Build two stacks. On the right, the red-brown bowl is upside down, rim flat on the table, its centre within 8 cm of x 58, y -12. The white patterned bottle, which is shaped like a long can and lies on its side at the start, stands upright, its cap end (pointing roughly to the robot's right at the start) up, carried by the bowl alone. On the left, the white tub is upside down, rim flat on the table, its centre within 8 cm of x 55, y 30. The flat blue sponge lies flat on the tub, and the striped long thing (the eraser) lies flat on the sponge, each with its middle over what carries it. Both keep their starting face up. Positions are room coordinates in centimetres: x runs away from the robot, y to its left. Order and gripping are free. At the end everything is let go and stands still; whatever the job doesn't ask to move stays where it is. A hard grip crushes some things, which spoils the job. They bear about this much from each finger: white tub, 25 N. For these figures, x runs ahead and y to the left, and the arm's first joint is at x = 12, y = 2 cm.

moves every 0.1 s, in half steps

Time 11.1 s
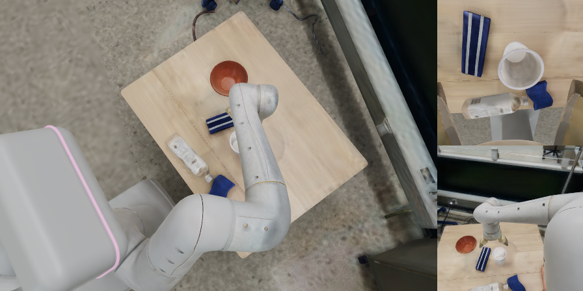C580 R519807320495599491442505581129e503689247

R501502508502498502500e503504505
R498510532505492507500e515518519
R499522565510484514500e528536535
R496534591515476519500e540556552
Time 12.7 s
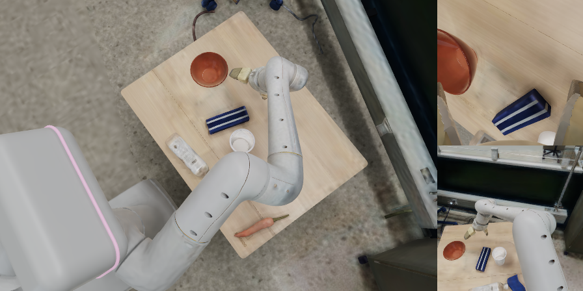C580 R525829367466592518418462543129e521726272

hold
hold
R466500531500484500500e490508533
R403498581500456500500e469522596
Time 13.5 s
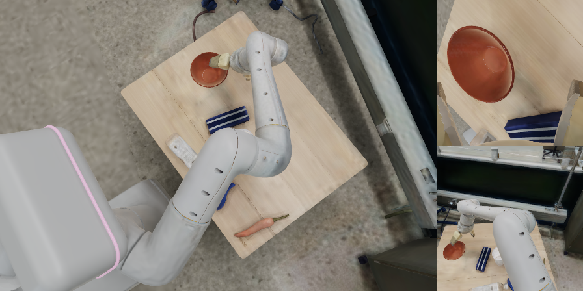C580 R508829380462592508410461520129e516729288

R504500499
hold
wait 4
R496512501500500500460
R491522503500500500460
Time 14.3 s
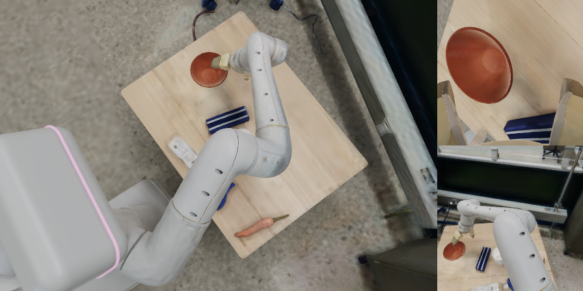C580 R508830381462592509410461520106e516730288

R487530502500500500460
R487532502500500500460
R486532502500500500460
R486530502500500500473
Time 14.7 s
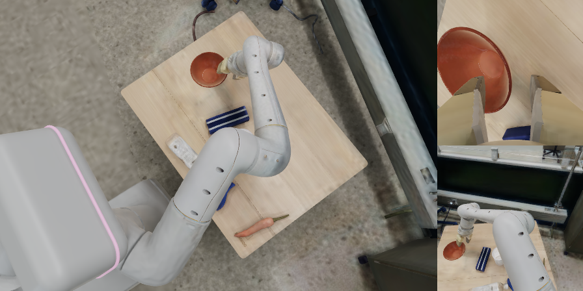C580 R506835381463592510410461520049e516732289

R486528502498498500489
R492518501498498500460
R496508499500500500460
R500502500500500500471
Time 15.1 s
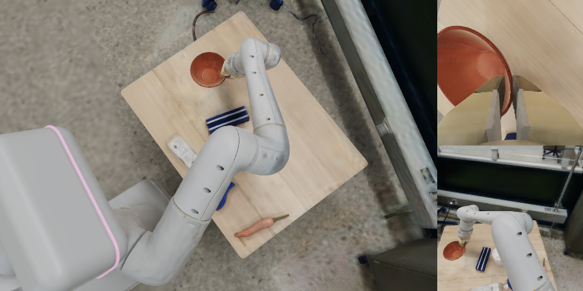C580 R504838381463592509410461520007e516733290

R500502498500500500491
R500502500500500500495
R500502500500500500495
R500500500500500500495
R503470492496500485495
R507438483491500468495
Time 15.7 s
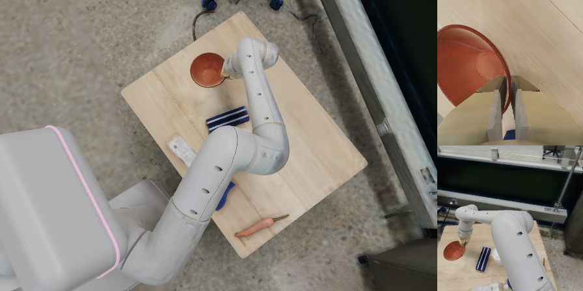C580 R505836379469595507408469522005e514728289

R513414470491498460495
R514406464495498461495
R522410443495498461495
R526410431493498460495
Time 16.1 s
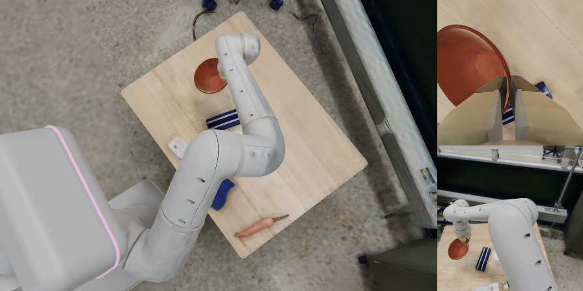C580 R509820369498600500402498522005e507709283

R522406441496488477495
R518402456499476496495
R524404445497474504495
R532406434497474504495
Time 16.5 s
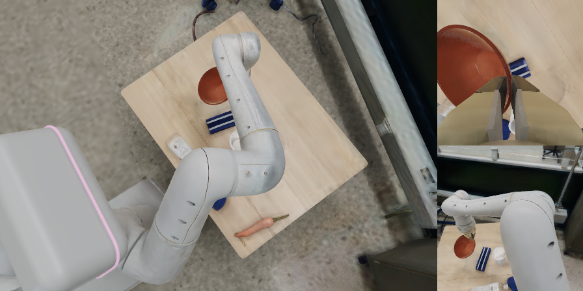C580 R513803356503600496400503504005e504697271

R534404431500474502495
R533406429500474502495
R531408426498472502495
R531408426498472502495
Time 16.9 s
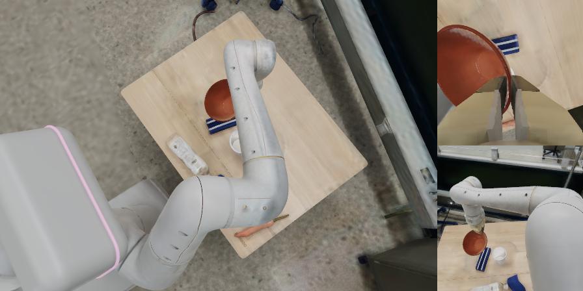C580 R520785341502600494402501482005e502690256

R519442461500486502495
R506476491
R497496504
R498496502
R498496502
R498496502
R498496502
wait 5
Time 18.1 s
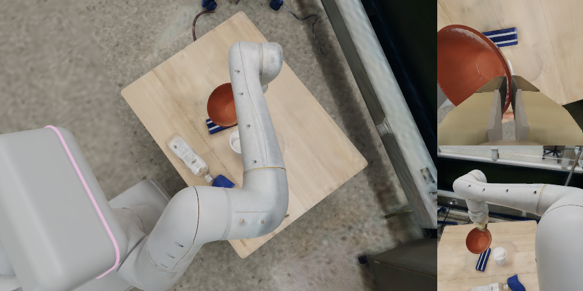C580 R521780338502600494402500479005e501688251

R505506493500498500495e503504496
R519520471498490500495e514512480
R539542440496482501495e526524458
R551560407493476503495e536534433
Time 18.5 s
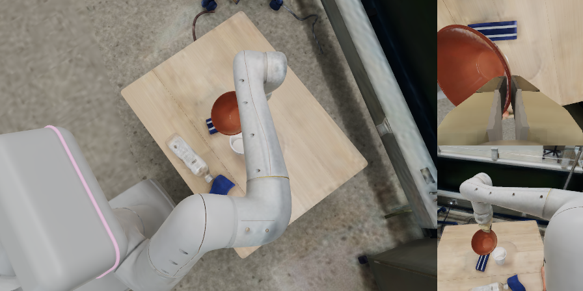C580 R526784331502600493405500468005e504691245

R556566388495470503495e538542411
R555568373499466506495e535550390
R549564369503466507495e530554375
R543554371505466505495e519558367
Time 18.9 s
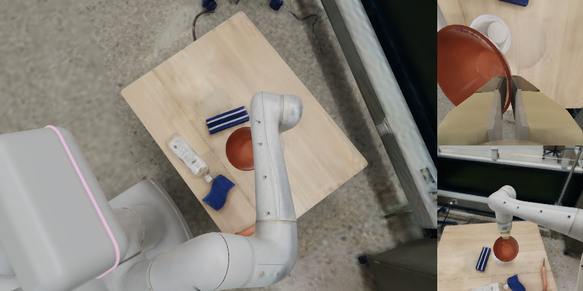C580 R536796308501600494418498443005e510701224

R535542380508468503495e507556369
R529530393510474502495e495552375
R522520410510480500495e488544392
R516512434509484497495e486534416
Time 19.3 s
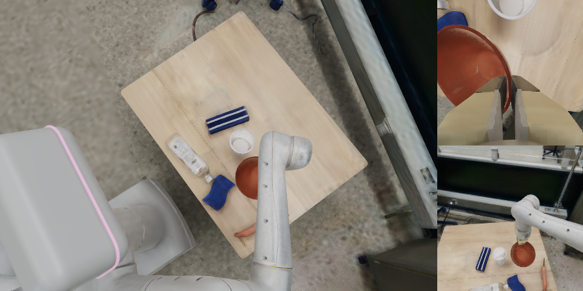C580 R541801289502600501431502428005e510710202

R509508459504490499495e489522449
R501506482e496510479
R499504496
hold
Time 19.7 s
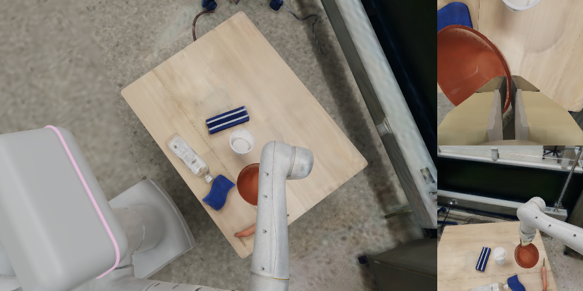C580 R542801285502600503433503426005e509712197

R501504496
R501504496
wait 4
R502500500507500493495
R502502500512500488495
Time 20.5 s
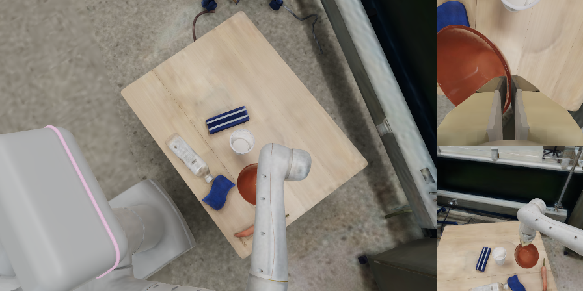C580 R542802286505600506433508426005e507712195

R503498494515502486495
R503498494515502486495e465480466
R505498493522502481495e455478454
R508500491527502474495
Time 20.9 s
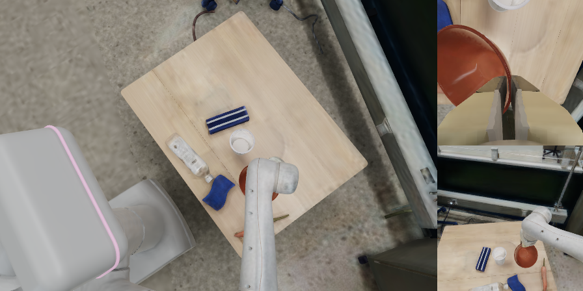C580 R543802286518596520435527429005e500709187

R506502487527502472495
R504502489527500474495
R506502491527500474495
R506506491529502475495
